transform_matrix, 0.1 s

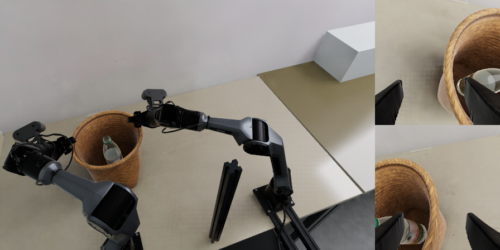R 333 115 295, 69 26 -67, 4 -95 -32, 64. L 286 419 297, 66 -6 -75, 16 -96 22, 64. Camera -294 176 948, 63 -23 -75, -33 -94 1
right matrix: 0.719 0.042 0.694 0.333 -0.191 -0.948 0.255 0.115 0.668 -0.316 -0.673 0.295; gripper: 0.064
left matrix: 0.738 0.159 0.656 0.286 0.262 -0.963 -0.062 0.419 0.622 0.217 -0.752 0.297; gripper: 0.064

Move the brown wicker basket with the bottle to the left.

done
